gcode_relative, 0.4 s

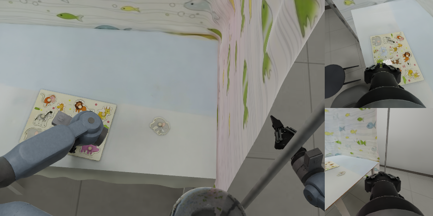R 518 -253 118, 86 40 -31, 42 -91 -1, 0. L 405 417 22, 13 35 -93, 94 -35 0, 11. Camera -64 61 1425, 41 3 -91, 8 -100 0

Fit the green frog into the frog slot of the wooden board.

T2 G91 G1 X-0.9 Y0.8 Z-2.1 A0.0 B0.0 C0.0 S0.0
